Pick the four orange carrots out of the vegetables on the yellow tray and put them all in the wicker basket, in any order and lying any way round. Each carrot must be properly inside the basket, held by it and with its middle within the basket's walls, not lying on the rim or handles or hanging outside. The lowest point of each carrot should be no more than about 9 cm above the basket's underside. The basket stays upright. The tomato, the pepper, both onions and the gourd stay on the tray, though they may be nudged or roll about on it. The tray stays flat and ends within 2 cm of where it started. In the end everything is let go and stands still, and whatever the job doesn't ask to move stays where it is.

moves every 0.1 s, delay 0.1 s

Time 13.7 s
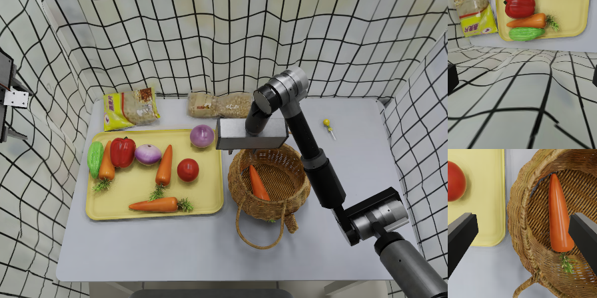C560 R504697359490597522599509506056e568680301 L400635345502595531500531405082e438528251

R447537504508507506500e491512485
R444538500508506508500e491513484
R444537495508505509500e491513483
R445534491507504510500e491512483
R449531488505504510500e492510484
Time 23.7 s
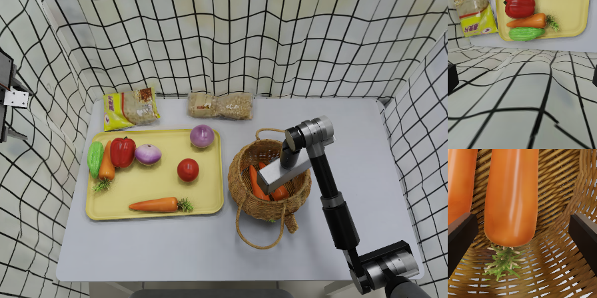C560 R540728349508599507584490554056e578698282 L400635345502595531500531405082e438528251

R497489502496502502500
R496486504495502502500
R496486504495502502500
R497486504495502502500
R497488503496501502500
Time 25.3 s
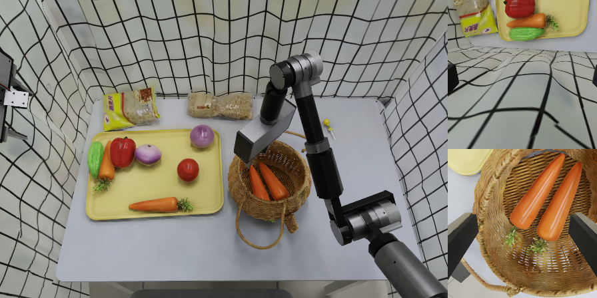C560 R519696353494600494570509571056e564676302 L400635345502595531500531405082e438528251

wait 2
R493504501500497501500e499499500
R474515501499488504500e496500499
R452528498498478509500e491500496
R434537492498472513500e488502494
R424543484498470516500e487502493
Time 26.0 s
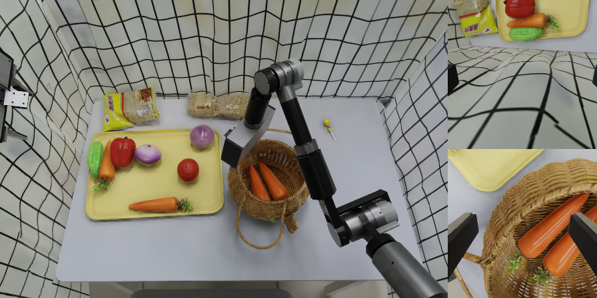C560 R503704353485598490549516586056e562677302 L400635345502595531500531405082e438528251

R424545478498473517500e487502492
R430542477498477517500e487501493
R441537478498482516500e488500494
R458529483498489512500e491501495
R477517490499495506500e494500497
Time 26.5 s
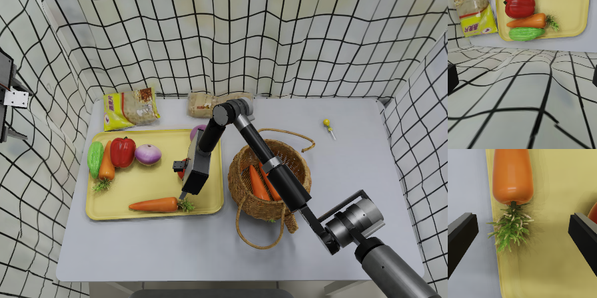C560 R464727342460588475499527596056e556677298 L400635345502595531500531405082e438528251

R492506496e498500499
R498501499
hold
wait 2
R498505498500499500500
R496510496
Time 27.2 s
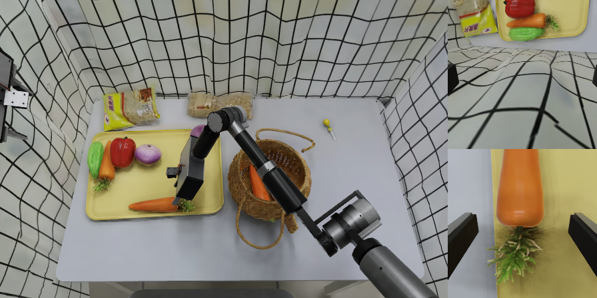C560 R462730340460588474497527596056e554677297 L400635345502595531500531405082e438528251

R494512494500499500500
R495510495
R495510496
R495511496
R495512495
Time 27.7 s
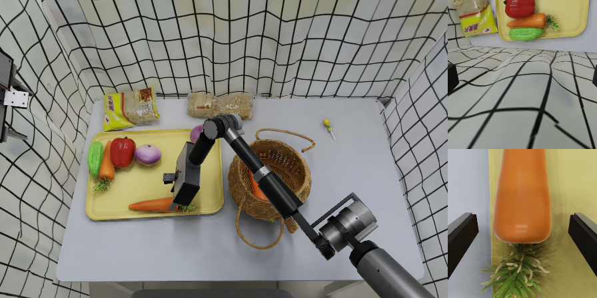C560 R459735338459588474496527596056e553678296 L400635345502595531500531405082e438528251

R494512496e500499501
R496508497e502498503
R499506499
R497506498
R498504498500499500465
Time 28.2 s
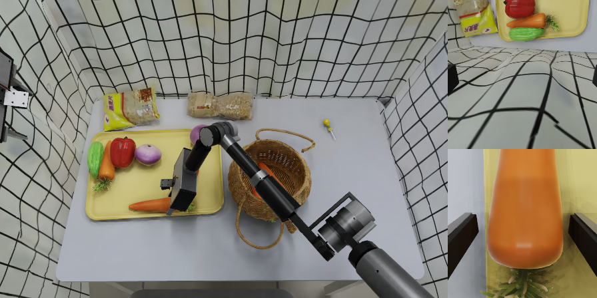C560 R457740336460588474496527596056e552678295 L400635345502595531500531405082e438528251

R499501500500499500465
R500500500500500500484
R500500500500500500485
R500500500500500500485
R500500500500500500485
R501495500
R501488501
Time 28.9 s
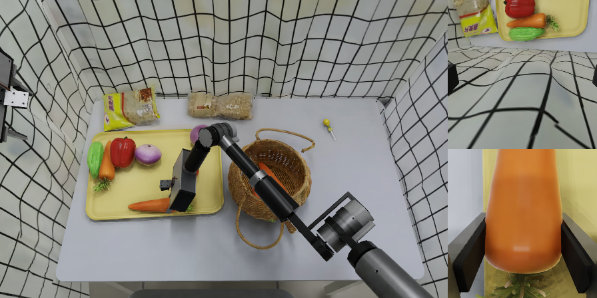C560 R457740336460588473495527596037e552678295 L400635345502595531500531405082e438528251

R500491501
R501491501
R502488501
R502487502
R502487502
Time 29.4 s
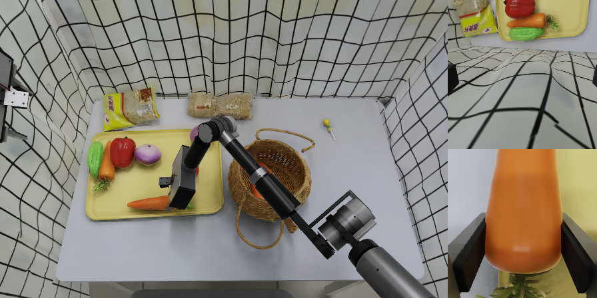C560 R457734336460588473494527596037e553677297 L400635345502595531500531405082e438528251

R502486502e506496507
R501492501e506497506
R501499501
hold
hold
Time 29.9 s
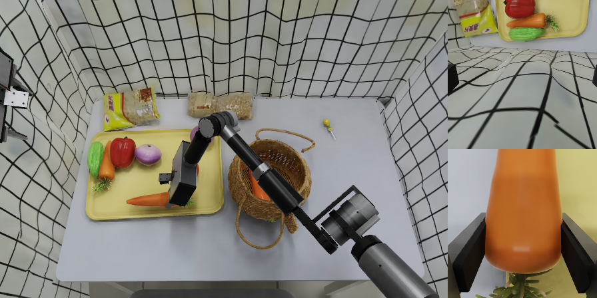C560 R457730336460588473494527596037e554676299 L400635345502595531500531405082e438528251

hold
R503497501e501500500
R510491501500502497490e503501501
R521484503500505493490e505502501
R532476506500508490490e507502501
R542469509501513488490e509503502
R553464512503517486490e511504502
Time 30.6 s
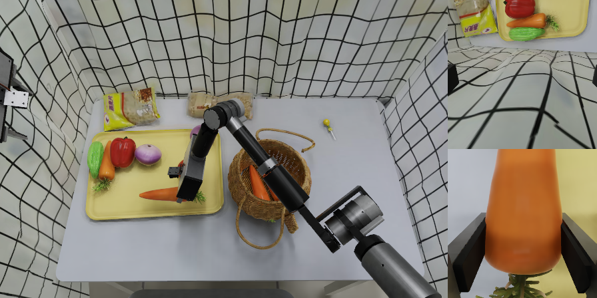C560 R472719339471593478512526596037e557677299 L400635345502595531500531405082e438528251

R562460513503522485490e512504502
R568458512503526486490e513504502
R572458509504530486490e513504502
R573460504504533487490e513504502
R569464498503532490490e512504501
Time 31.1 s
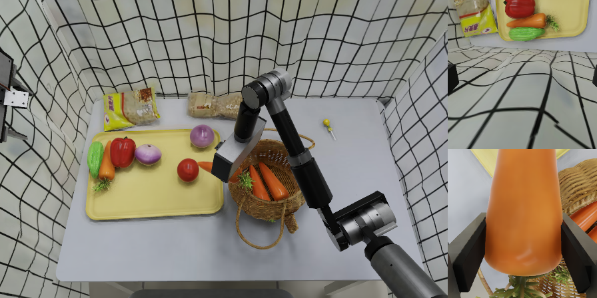C560 R506699344490599493559512580037e563679300 L400635345502595531500531405082e438528251

R561469493502530492490e511503501
R549475490502527494490e509502501
R536483490501521496490e507502501
R520490493500512498490e504501500
R507497498500504500490e502501500
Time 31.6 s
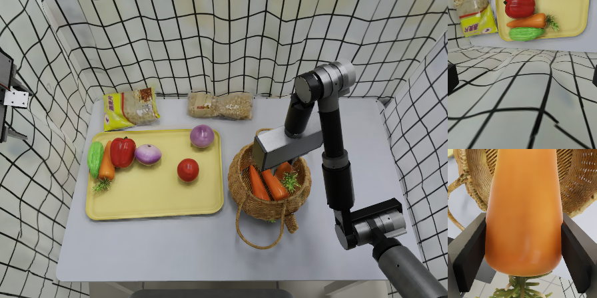C560 R534685340501600498591500540037e568680301 L400635345502595531500531405082e438528251

hold
hold
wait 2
R498509503e501504497
R495534511e505514488
R494560516e508525478
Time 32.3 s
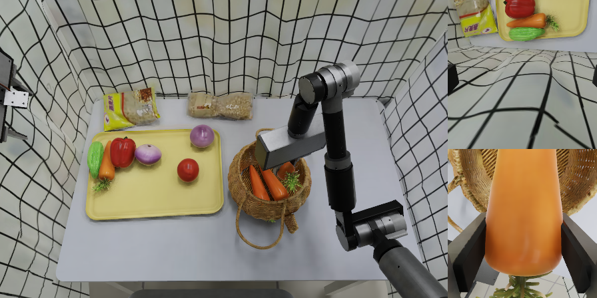C560 R534689342500600498592500540037e569682299 L400635345502595531500531405082e438528251

R495574514e509528472
R497571508e509526473
R499549501e507517481
R501519498e503507492
R501503499
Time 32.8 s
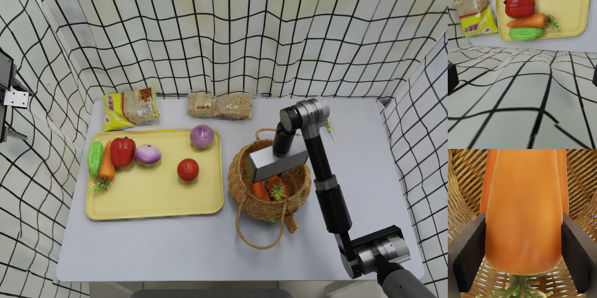C560 R531720347501600498592500540037e573693288 L400635345502595531500531405082e438528251

hold
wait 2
R500506499504499501490
R500512499508499502490
R501514497507500502490
R501513497506501501490
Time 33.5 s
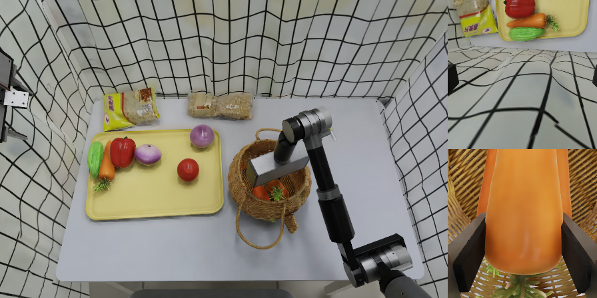C560 R531723347498600506591500541037e575697283 L400635345502595531500531405082e438528251

R500511498506501501490
R500509498505500501490
R501508498504500501490
R500505498502500501520
R500502499500500500520
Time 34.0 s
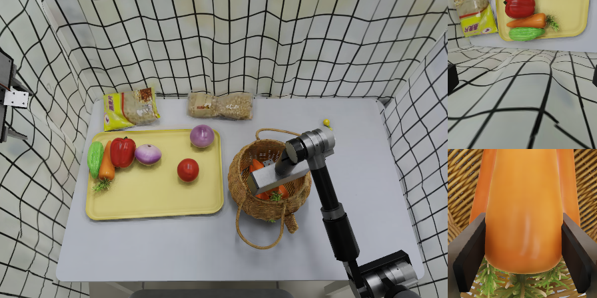C560 R531728347496599515592498540051e578701276 L400635345502595531500531405082e438528251

R500500500500500500505e504500502
hold
hold
hold
R500494500498500499500
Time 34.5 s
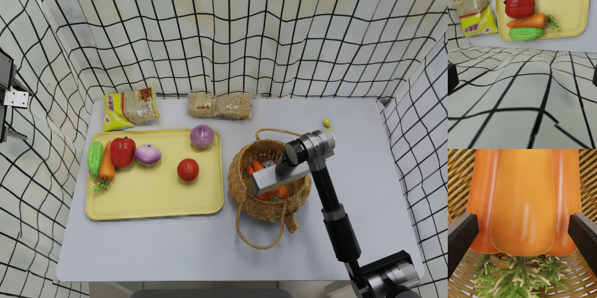C560 R531728347496599515592498540056e579701277 L400635345502595531500531405082e438528251

R500488501495500499500
R499485502495500499500
R500485502495500499500
R499486502495500499500
R499488503496500499500
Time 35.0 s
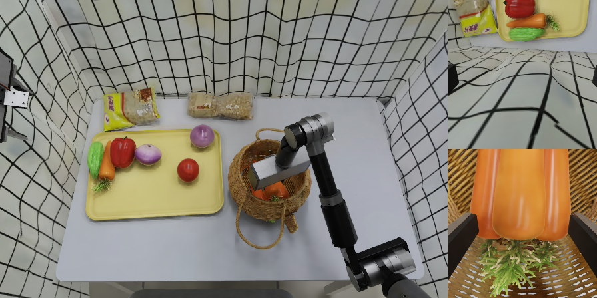C560 R532721347499600505592499539056e576697283 L400635345502595531500531405082e438528251

R500493502
R500498501
hold
hold
R494481507500501504500e496491511
R484444519500503512500e488475528
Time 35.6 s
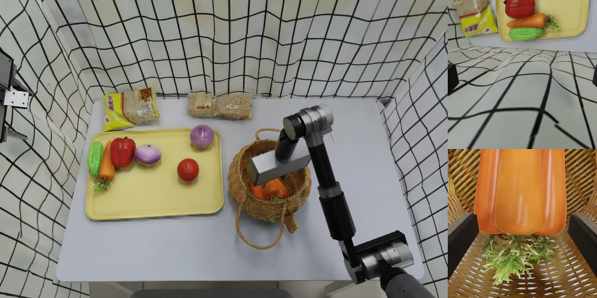C560 R531717348497600503592502539056e574693288 L400635345502595531500531405082e438528251

R483437521501504514500e486472529
R492468512502502507500e494486514
R499493503
hold
hold
